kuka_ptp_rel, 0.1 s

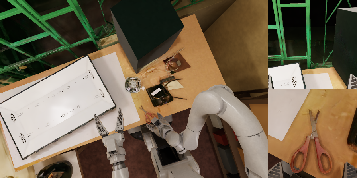R joints 6 7 -153 -135 138 46 -53, 231 22 45, 30 17 -94, 49 -87 0, 99. L joints 161 27 -18 -166 -30 18 22, 368 260 344, 94 0 -34, -1 -100 -1, 119. Camera 381 120 1167, 8 -3 -100, -28 -96 0

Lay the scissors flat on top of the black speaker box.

R: PTP_REL {A1 0.14, A2 0.95, A3 -0.33, A4 0.65, A5 1.72, A6 0.23, A7 1.59}
R: GRIP(100.0)
